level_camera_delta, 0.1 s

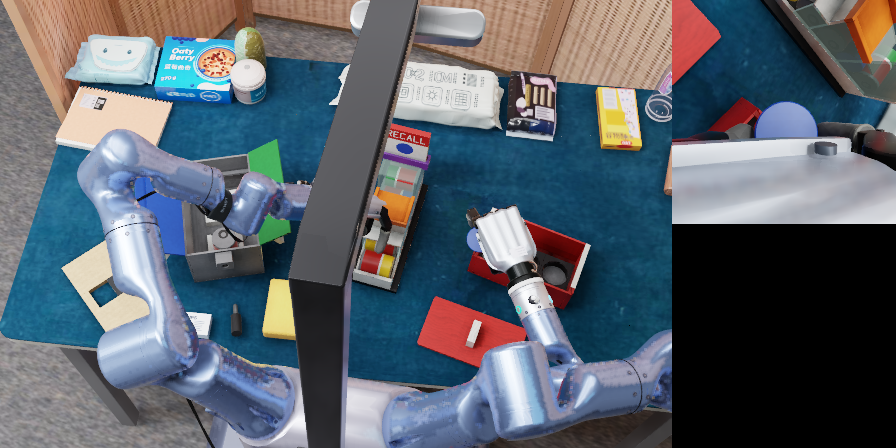R 257 1311 695, -29 87 39, -38 -48 79, 46, tips -23 72 136, -29 136 135, -29 83 76, -47 87 73, -63 88 64. L 51 1311 666, 26 67 -70, 69 38 62, 58, tips 33 71 137, 38 147 134, 36 85 76, 53 87 71, 71 91 66. Camera 1463, 0 87 48, 100 0 0

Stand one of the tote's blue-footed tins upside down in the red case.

R517503514486509511474t500500500m500500500r500500500 L500500500500500500507t500500500i500500500
